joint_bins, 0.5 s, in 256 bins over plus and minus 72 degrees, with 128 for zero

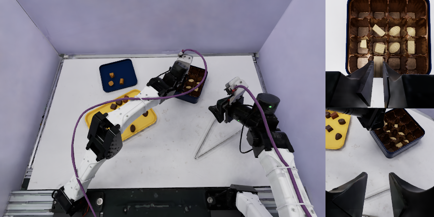R joints -5 62 46 -14 -38 -19, 325 -238 209, 74 54 -39, 59 -81 0, 39. L joints -44 146 134 -27 -16 -12, 503 -118 103, 74 -31 -60, -39 -92 -1, 14. Camera 25 -43 803, 44 1 -90, -1 -100 -1

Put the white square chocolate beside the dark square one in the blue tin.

128 128 128 128 128 128 114 128 129 118 138 128 128 21
